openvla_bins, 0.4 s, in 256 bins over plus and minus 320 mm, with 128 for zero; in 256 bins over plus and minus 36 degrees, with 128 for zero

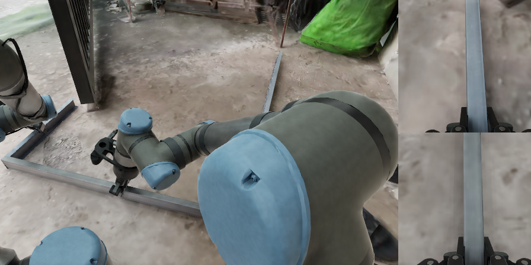R -242 178 819, -32 65 69, 28 -63 73, 21. L -622 -11 1034, 14 33 93, 96 18 -20, 21. Camera 706, -1 -75 -66

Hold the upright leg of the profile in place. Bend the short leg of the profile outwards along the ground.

128 128 128 129 128 128 0 128 128 128 129 127 128 0
